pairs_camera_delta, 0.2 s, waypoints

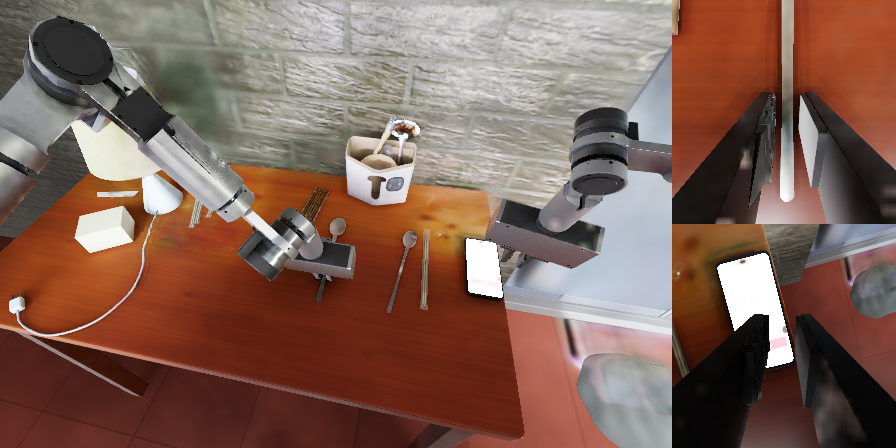R 351 65 630, 18 39 90, 89 33 -32, 19. L -25 108 715, 9 37 92, 98 14 -16, 17. Base. Head 6 48. Camera 621, -2 -67 -74

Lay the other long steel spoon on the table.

R: position x=+0 y=+0 z=+0 rotation rx=+0.0 ry=+0.1 rz=+0.0 grip=-1 | L: grip=+1 | base forward=+0 left=+0 turn_left=+0.0
